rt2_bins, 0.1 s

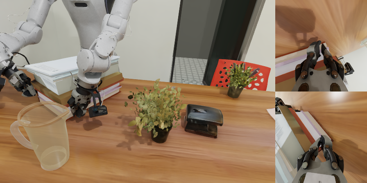R 503 -86 69, 12 71 -69, 2 -70 -72, 0. L 566 137 43, 10 -37 -92, 80 -52 30, 0. Camera 1110 466 498, -86 -12 -50, -16 99 4

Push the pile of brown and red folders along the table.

0 126 127 128 128 128 128 255 127 127 128 128 128 127 255
